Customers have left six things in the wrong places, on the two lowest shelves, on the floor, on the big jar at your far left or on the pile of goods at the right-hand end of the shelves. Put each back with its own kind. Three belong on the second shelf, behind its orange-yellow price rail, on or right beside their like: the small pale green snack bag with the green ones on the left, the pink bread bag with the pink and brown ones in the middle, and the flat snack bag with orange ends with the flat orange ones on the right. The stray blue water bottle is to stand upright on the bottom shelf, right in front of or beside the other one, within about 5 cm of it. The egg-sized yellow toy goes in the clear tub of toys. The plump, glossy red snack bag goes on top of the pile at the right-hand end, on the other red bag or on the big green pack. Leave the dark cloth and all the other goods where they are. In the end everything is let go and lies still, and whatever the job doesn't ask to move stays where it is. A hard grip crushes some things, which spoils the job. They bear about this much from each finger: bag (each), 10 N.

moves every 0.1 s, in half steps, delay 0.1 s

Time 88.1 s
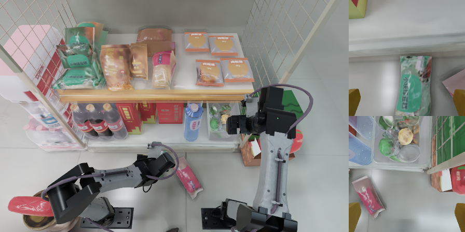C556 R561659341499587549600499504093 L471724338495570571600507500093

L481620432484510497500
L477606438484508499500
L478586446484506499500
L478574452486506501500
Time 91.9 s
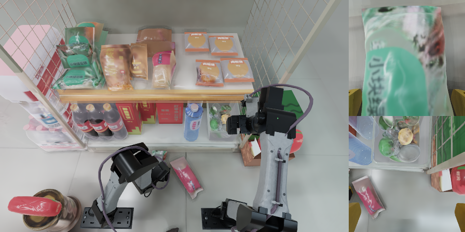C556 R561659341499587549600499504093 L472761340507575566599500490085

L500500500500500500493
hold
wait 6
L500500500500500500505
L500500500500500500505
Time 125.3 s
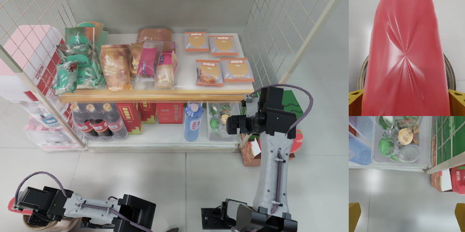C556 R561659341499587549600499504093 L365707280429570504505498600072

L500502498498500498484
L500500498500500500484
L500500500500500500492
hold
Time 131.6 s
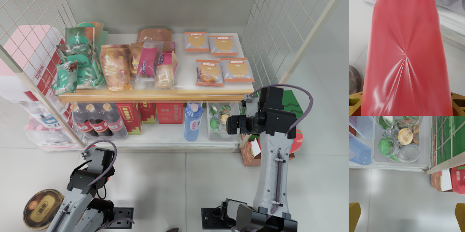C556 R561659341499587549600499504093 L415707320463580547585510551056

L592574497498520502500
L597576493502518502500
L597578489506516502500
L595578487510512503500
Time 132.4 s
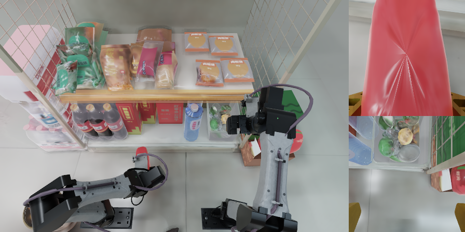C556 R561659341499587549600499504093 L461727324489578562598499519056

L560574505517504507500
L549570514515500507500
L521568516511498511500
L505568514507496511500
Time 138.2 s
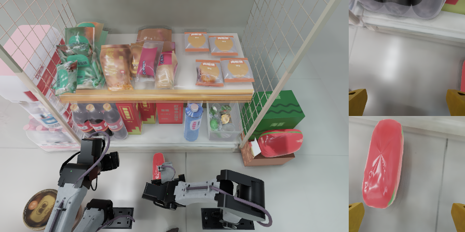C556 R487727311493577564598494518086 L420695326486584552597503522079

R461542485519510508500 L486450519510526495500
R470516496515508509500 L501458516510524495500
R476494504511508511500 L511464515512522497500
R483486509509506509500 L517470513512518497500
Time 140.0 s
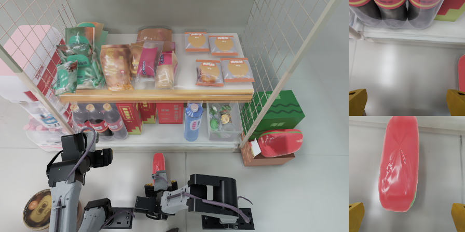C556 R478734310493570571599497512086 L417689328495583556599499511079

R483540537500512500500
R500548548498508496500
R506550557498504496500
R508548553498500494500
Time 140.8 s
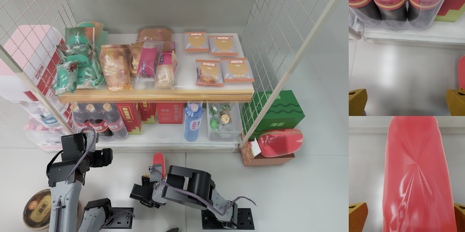C556 R473746322496568573600501505079 L417689328495583556599499511079

R512518505493494491500
R510514499492496493500
R510512499494496494500
R510512499494498496500
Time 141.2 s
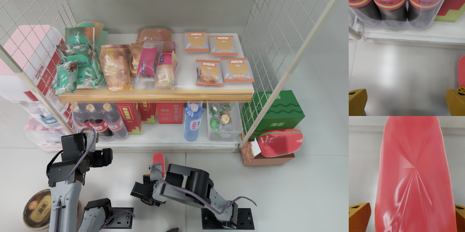C556 R473748324497568573600498506072 L417689328495583556599499511079

R510510501494498496500
R510510501494498496500
R508508499
R506506496
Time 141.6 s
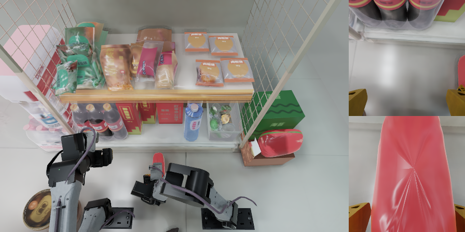C556 R474749324497569572600497507072 L417689328495583556599499511079

R506504496
R508504499
R508502499
R508502499
R506502498
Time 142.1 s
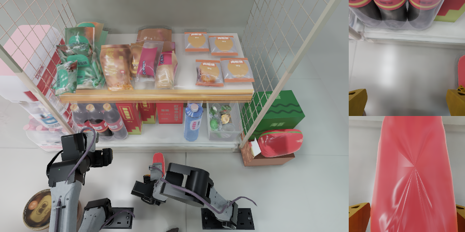C556 R474750324497570571600497508072 L417689328495583556599499511079

R504500500
R502500500
R502500500500500500482
R504500500500500500482
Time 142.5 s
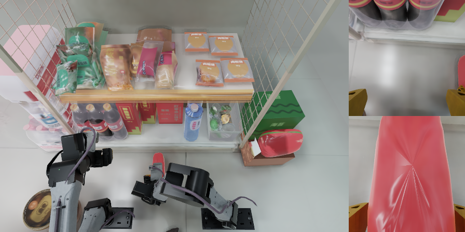C556 R474750324497570571600496508068 L417689329495583556599499511079

R502500500500500500492
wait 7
R502486496
R504474494
R503454490
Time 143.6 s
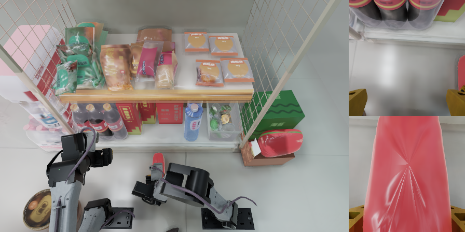C556 R475750323498571571600495508057 L417689329495583556599499511079

R495436488
R482440495505502510500
R476452500507502515500
R478468500507502513500
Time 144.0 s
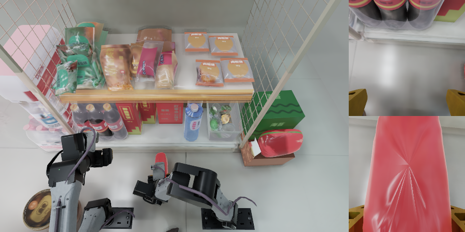C556 R478746322501572569599492508057 L417689329494583556599499511079

R480472500505502510500
R482472501505502510500
R480472500507502511500
R480476500505500508500
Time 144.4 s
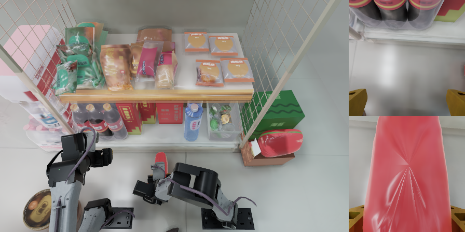C556 R478745322501572569599492507057 L417689329494583556599499511079

R486482501506500504500
R492488505
R492490505
R492490505
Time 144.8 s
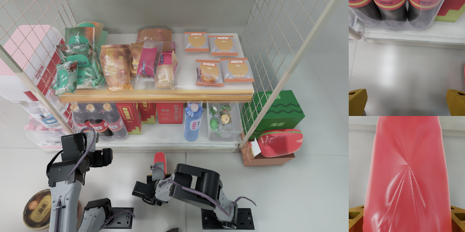C556 R477743322499571570600495507057 L417689329494583556599499511079

R492492505
R492494503
R496496502
hold
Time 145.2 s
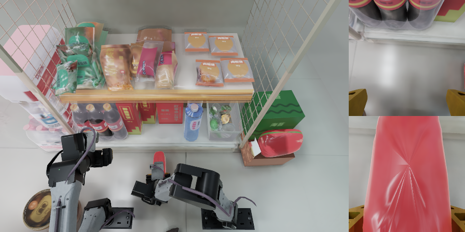C556 R476742322498570571600496507057 L417689329494583556599499511079

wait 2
R512480497498502500500
R527460494
R545436489496504504500
R569428485494508504500
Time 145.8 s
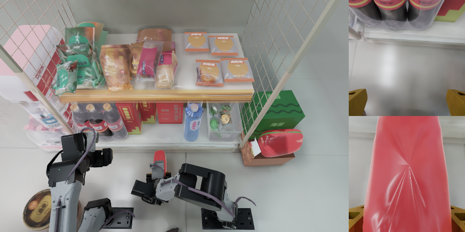C556 R477736322498570571600496506057 L417689329494583556599499511079

R600428480488510497500
R612430477486510499500
R620432481486512501500
R624436483484514501500
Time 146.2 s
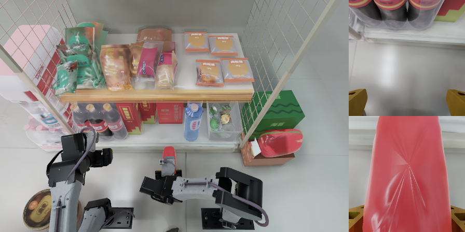C556 R491718319501572570600496503057 L417689329494583556599499511079

R625444488484514501500
R623448491484514501500
R623450493484512501500
R621450495484508499500
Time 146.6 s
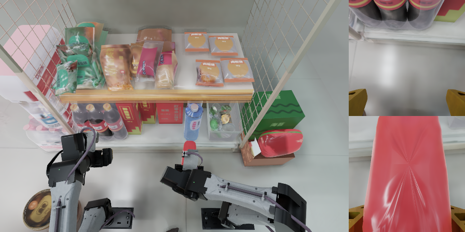C556 R513702319506574567600499492057 L417689329494583556599499511079

R615448495486506499500
R609442494488504499500
R597442491488500499500
R589450487484498497500
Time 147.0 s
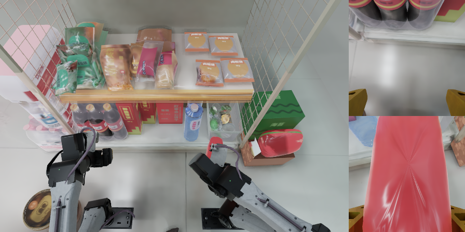C556 R537691318513576564598501479057 L417689329494583556599499511079

R573462486482492497500
R559472487480488496500
R545476491482484501500
R538478497484482503500
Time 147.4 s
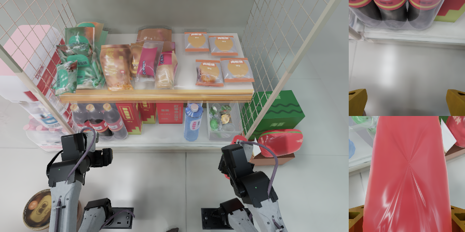C556 R553683316521577560595499468057 L417689329494583556599499511079

R538476507488482505500
R537476515489480507500
R546472524495478508500
R554468528501478508500
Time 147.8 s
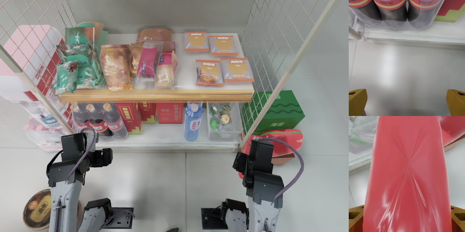C556 R567676313528580553591495460057 L417689329494583556599499511079

R571456538508478507500
R587446547516478505500
R600440562520478502500
R605438570522478500500
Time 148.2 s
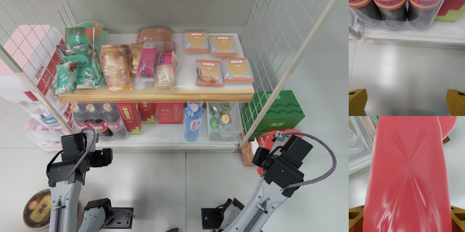C556 R581670314530581551589494455057 L417689329494583556599499511079

R595442596522476500500
R587450615520478504500
R562454637520480504500
R543462650520484506500
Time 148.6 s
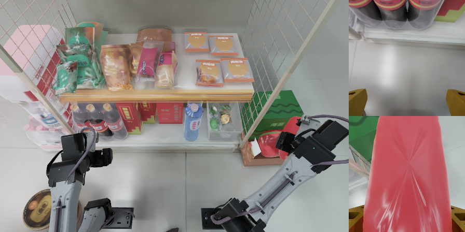C556 R602660327531576557591494459057 L417689329494583556599499511079

R518476652517486507500
R513486643513494509500
R512502629509498511500
R517512620507500511500
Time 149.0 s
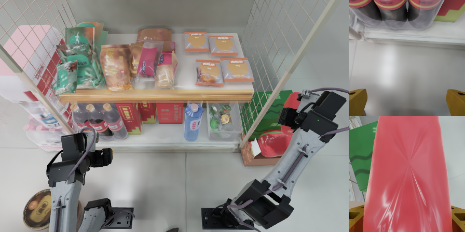C556 R607655350528572563594494465057 L417689329494583556599499511079

R521522612505500510500
R523526614503500508500
R524536604503498508500
R523548594503498508500
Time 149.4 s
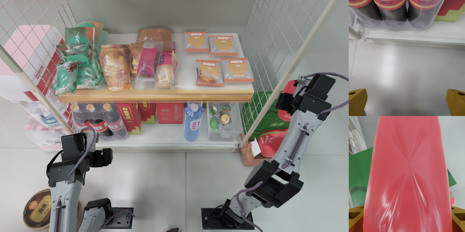C556 R610657367528572564593495464057 L417689329494583556599499511079

R515556569503498508500
R508556551503498508500
R500544532503496508500
R494548520499496512500
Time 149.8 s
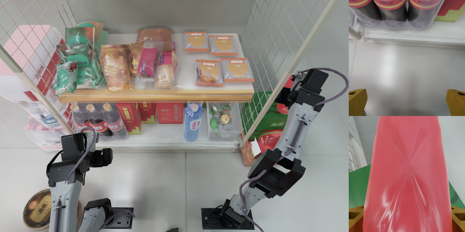C556 R614661377530569565593495463057 L417689329494583556599499511079

R491548515497494512500
R491542515497494512500
R491542515497494512500
R491540515497494512500
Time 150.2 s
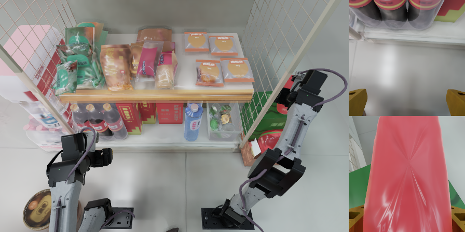C556 R614662377530570565593495463057 L417689329494583556599499511079

R493536515497494510500
R491528511499494508500
R491514507502494506500
R492504503
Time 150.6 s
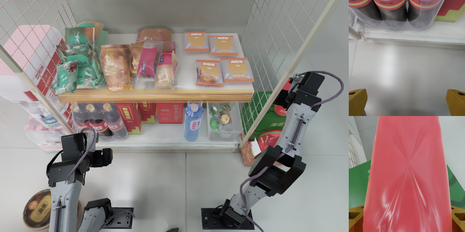C556 R614666378528571564593497463057 L417689329494583556599499511079

R494502502
hold
hold
hold
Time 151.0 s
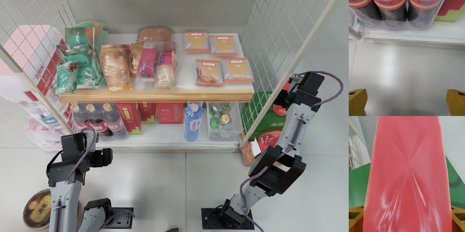C556 R613666379525571566594499465057 L417689329494583556599499511079

hold
R502502498498502500519
R502502498498502500519
R502502498498502500510
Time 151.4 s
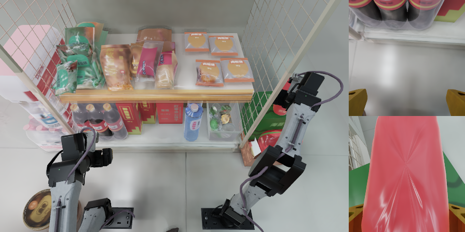C556 R613666379525571566594499465070 L417689329494583556599499511079

hold
hold
hold
hold
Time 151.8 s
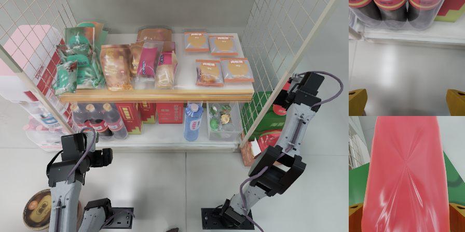C556 R612666379525571566594499465075 L417689329494583556599499511079

hold
R499484490
R496468480
R492440467
R493408459509500493500
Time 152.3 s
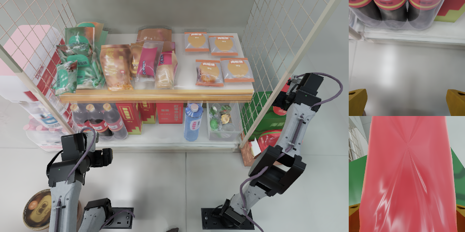C556 R611668376522575562594501465075 L417689329494583556599499511079

R492388447511500491500
R491372437513500489500
R496374423515498487500
R497386413517498487500
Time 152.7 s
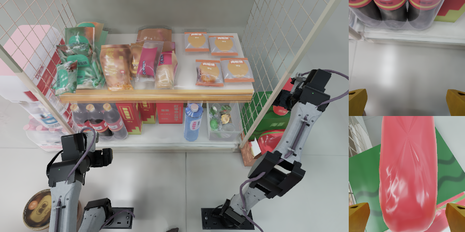C556 R609660370522577560593501464075 L417689329494583556599499511079

R493412409515496489500
R489430409513494491500
R484448419511492493500
R484468427506490494500
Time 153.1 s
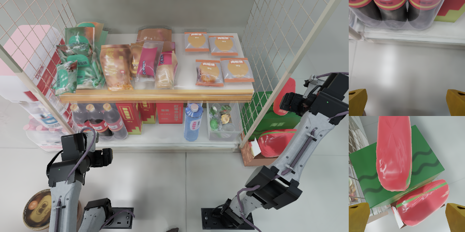C556 R609648356526574562592500462075 L417689329494583556599499511079

R485484455504490496500
R488490477504490498500
R489492489504492498500
R491492491502494498500
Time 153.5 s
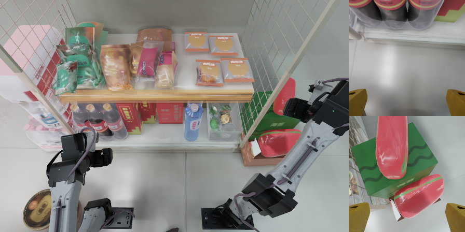C556 R608645348526572564593499463075 L417689329494583556599499511079

R491492489
R493492489
R495492492
R494492494
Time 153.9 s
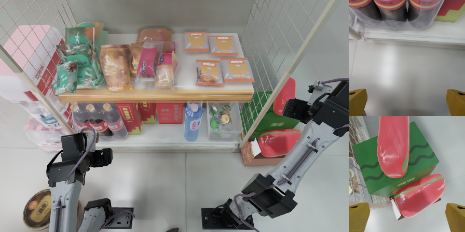C556 R608644348525572565594499465075 L417689329494583556599499511079

R496496498
hold
hold
hold
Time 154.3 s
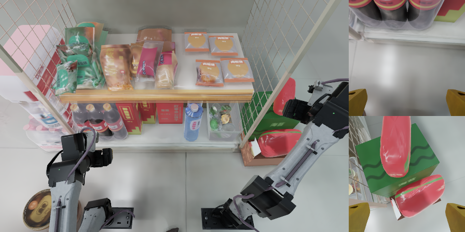C556 R607644347525571566594499466075 L417689329494582556599499511079

hold
hold
hold
hold
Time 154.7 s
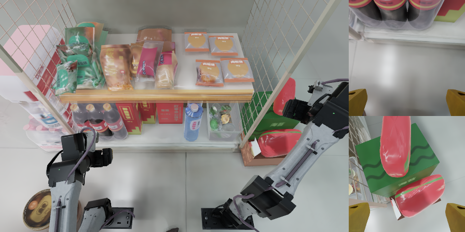C556 R607644347525571566594499466075 L417689329494582556599499511079

hold
hold
hold
hold
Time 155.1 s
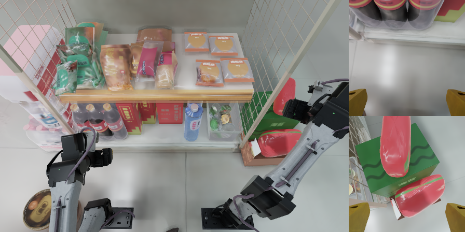C556 R607644347525571566594499466075 L417689329494582556599499511079

hold
hold
hold
hold
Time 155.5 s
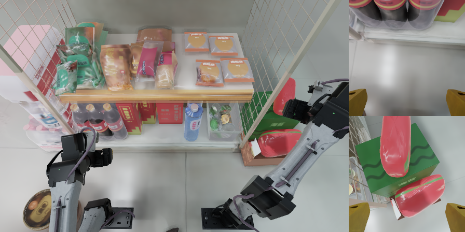C556 R607644347525571566594499466075 L417689329494582556599499511079

done
